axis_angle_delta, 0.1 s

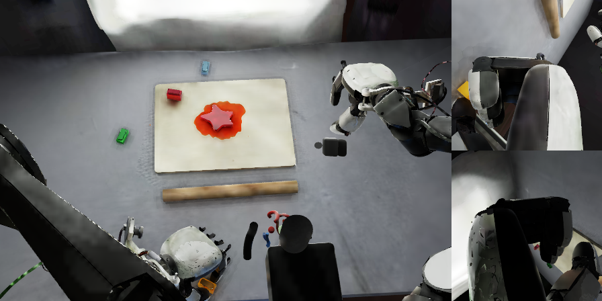R 434 -172 90, 9 74 -67, -99 14 1, 44, tips 43 107 70, 44 38 76, 27 74 5, 42 71 -8, 54 69 -23. L 112 109 13, -24 -22 -94, 80 -60 -6, 14, tips 4 -86 78, 2 -44 79, 20 -69 19, 39 -66 14, 58 -65 9. Camera -102 93 1013, 45 -3 -89, -7 -100 0

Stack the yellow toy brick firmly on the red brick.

right gripper: 4.9; thumb: 0.0 -0.1 0.0; index: 0.0 0.1 0.0
left position: 0.0 0.1 0.3; gripper: 0.0; thumb: 0.0 0.0 0.0
